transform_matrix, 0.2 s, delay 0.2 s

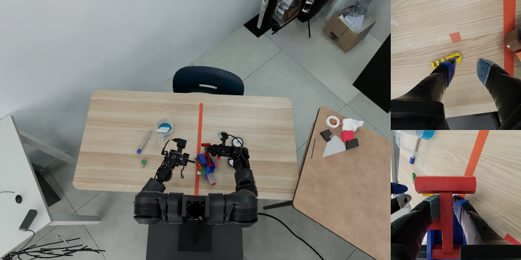R 317 -53 71, 26 79 -55, 25 -61 -75, 14. L 267 85 85, 28 -6 -96, -25 -97 -1, 26. Camera -41 -6 1324, 35 1 -94, 2 -100 -1
right matrix: 0.931 0.255 0.261 0.317 -0.057 -0.606 0.793 -0.053 0.360 -0.753 -0.550 0.071; gripper: 0.014
left matrix: 0.925 -0.252 0.283 0.267 -0.244 -0.968 -0.064 0.085 0.290 -0.010 -0.957 0.085; gripper: 0.026

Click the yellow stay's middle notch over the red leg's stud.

right matrix: 0.931 0.254 0.263 0.317 -0.059 -0.605 0.794 -0.053 0.361 -0.754 -0.548 0.071; gripper: 0.000
left matrix: 0.956 0.123 0.266 0.240 0.117 -0.992 0.039 0.113 0.269 -0.006 -0.963 0.075
